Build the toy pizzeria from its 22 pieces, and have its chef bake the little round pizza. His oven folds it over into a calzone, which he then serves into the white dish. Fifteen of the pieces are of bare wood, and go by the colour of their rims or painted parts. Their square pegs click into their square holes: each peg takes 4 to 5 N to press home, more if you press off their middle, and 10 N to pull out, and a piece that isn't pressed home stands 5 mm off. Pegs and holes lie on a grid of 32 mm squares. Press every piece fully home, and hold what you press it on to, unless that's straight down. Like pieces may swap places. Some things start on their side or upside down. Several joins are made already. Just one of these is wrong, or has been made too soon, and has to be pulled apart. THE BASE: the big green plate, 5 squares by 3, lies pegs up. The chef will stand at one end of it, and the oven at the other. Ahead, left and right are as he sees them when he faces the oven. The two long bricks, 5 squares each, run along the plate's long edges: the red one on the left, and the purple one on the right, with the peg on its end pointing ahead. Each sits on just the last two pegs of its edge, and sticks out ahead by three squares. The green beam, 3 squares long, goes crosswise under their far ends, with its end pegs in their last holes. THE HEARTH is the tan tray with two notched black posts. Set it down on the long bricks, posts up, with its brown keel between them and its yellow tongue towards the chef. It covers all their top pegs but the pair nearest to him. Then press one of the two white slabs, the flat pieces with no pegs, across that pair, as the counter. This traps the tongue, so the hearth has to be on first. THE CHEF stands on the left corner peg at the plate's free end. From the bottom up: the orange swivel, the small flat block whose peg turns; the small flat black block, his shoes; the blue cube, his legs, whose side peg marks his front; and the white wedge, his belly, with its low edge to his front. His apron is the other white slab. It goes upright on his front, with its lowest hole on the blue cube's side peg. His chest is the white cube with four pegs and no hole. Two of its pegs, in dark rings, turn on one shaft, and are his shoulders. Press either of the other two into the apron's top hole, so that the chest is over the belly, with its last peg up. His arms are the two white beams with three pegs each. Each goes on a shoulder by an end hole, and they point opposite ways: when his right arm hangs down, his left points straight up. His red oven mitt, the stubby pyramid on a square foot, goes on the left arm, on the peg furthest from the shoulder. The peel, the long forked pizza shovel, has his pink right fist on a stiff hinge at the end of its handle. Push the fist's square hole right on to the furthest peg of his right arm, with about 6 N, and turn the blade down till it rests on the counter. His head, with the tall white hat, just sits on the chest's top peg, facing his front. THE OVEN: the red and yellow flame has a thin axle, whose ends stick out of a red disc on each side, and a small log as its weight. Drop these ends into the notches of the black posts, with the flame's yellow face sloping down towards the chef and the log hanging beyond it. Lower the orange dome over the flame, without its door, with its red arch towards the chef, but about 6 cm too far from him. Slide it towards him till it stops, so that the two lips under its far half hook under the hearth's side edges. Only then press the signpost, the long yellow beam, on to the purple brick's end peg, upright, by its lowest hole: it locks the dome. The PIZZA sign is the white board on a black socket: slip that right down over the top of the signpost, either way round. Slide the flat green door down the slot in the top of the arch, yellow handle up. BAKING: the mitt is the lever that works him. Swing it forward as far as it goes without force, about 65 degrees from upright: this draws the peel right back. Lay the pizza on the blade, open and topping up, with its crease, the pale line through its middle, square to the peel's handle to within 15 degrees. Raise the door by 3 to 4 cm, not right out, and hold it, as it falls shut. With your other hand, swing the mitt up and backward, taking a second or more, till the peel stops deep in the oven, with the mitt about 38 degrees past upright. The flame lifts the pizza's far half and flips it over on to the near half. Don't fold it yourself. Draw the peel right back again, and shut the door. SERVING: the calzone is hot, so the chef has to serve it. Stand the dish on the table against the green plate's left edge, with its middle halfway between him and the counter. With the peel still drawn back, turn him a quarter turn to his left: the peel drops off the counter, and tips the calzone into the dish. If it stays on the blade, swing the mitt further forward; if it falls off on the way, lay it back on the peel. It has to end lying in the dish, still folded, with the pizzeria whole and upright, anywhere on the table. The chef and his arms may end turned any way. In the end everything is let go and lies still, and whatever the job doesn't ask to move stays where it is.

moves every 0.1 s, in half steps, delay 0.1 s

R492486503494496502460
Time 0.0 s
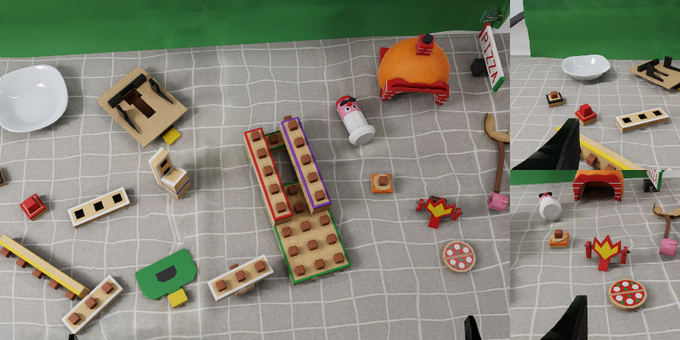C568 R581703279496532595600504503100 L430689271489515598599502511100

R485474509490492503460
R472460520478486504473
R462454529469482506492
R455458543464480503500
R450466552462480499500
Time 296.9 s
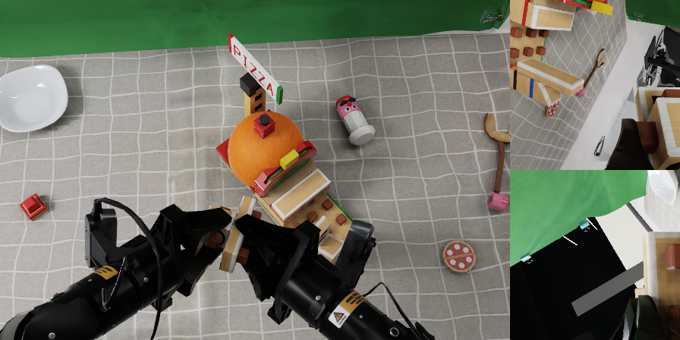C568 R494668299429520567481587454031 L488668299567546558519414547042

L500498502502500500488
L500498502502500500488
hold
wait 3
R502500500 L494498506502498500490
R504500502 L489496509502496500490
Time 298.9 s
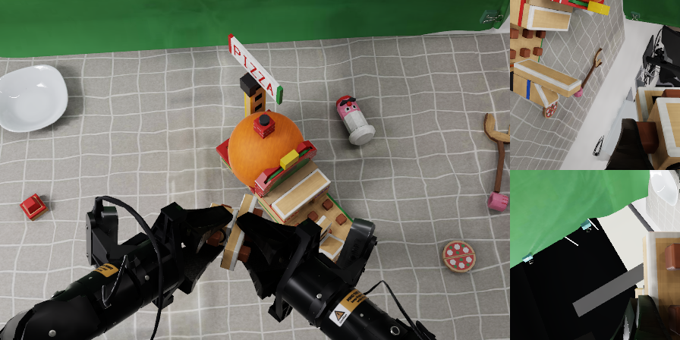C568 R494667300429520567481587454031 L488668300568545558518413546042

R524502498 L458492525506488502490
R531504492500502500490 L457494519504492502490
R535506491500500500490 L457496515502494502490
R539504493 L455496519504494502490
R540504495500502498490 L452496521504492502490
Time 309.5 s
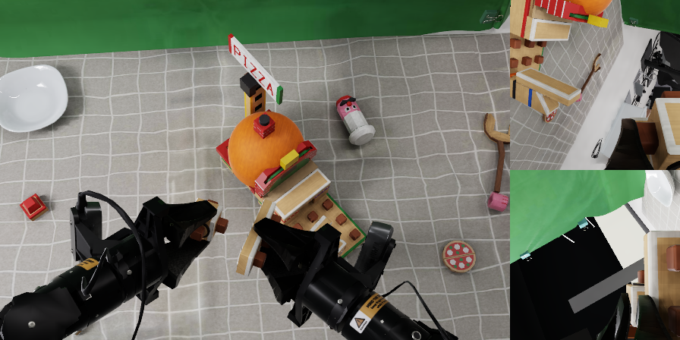C568 R499668298427521565487589456031 L484668301567545558518413546042

R509502515519482461490 L500502496
R515504517519484459490 L500502496
R524510522519486457490 L500502496
R532512524519488455490 L500502494
R540514529517490453490 L500502494
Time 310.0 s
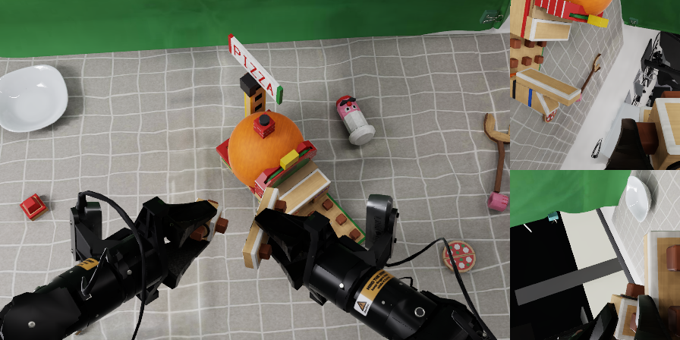C568 R501669302428533561514593467031 L484668301567545558518413546042

R546514529517490453490 L500502496
R552514530513492455490 L500502496
R558516532513496455490 L500502496
R563522537513498453490 L500502496
R567528543514500449490 L500502496
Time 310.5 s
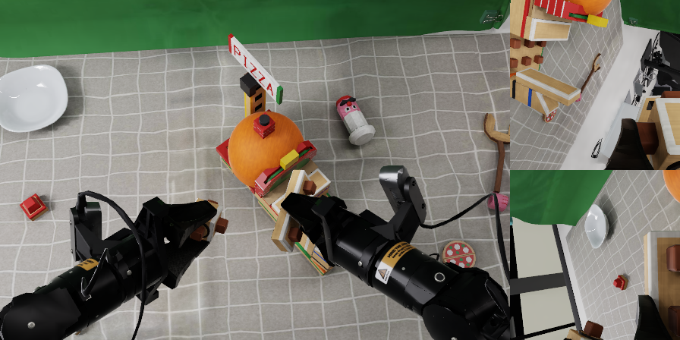C568 R512672309439550561547585478031 L484668301567545558518413546042

R565538547510500451490 L500502496
R562548551508500450490 L500502496
R545540537505500464490 L500502496
R541544537504498466490 L500502496
R543548541504498466490 L500504496
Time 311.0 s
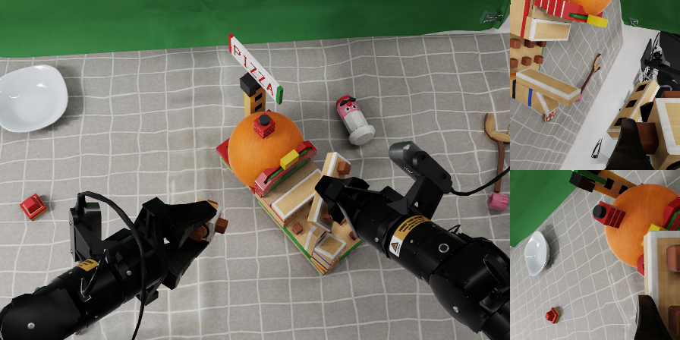C568 R522680317454562564569570481031 L484668301567545559518413546042

R543550543504498466490 L500504498
R545556541502496466490 L502504498
R545558541500494466490
R545560541500494466490
R549562540498494466490
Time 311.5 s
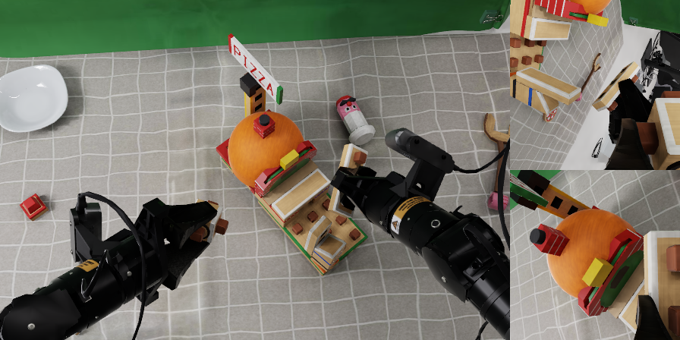C568 R531691325467570563583554483031 L484668301567545558518413546042

R551562538498492468490
R554562536498492468490
R554562532498490468490
R554562532496490468490
R556564530496490468490
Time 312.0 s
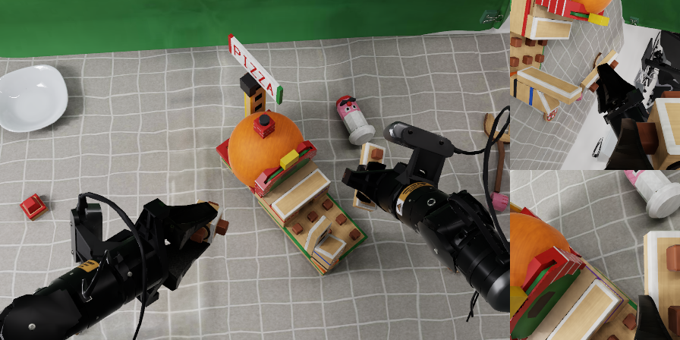C568 R542706332482579558594531487031 L484668301568545558518413546042

R558564526494488469490
R558562524494488471490
R559562522494486471490
R539540517497490480490
R537538513497490482490
